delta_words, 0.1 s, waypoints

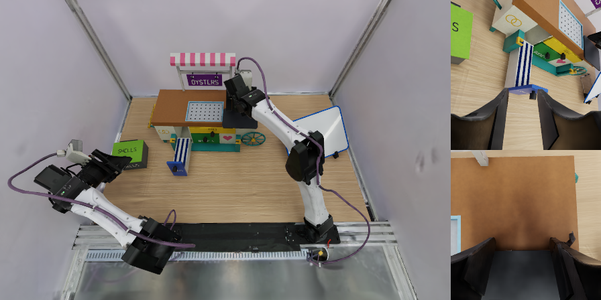R 53 674 622, 5 61 79, 100 0 -6, 69. L -364 618 326, 21 34 92, 74 -67 8, 34. Camera 863, -2 86 51, 100 2 0

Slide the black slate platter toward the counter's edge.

R left 4 up 27 near 1 tipaway 4 ccw 2 tipright 1 open 1 L right 0 tipaway 1 open 1
